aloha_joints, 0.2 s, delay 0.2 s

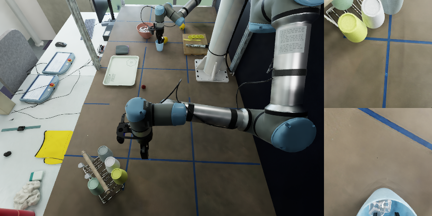R joints 39 -70 101 -84 115 32, 447 -282 66, 0 0 -100, 48 -88 0, 28. L joints -93 -88 -99 -80 -136 0, 466 824 272, -1 0 -100, 5 -100 0, 88. Camera 380 1114 1011, 2 -57 -82, -100 -3 -1
[-1.629, -1.534, -1.733, -1.404, -2.378, 0.009, 1.00, 0.678, -1.223, 1.771, -1.465, 2.003, 0.554, 0.31]

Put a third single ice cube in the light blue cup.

[-1.629, -1.534, -1.733, -1.404, -2.378, 0.009, 1.00, 0.797, -1.222, 1.903, -1.648, 2.072, 0.438, 0.38]
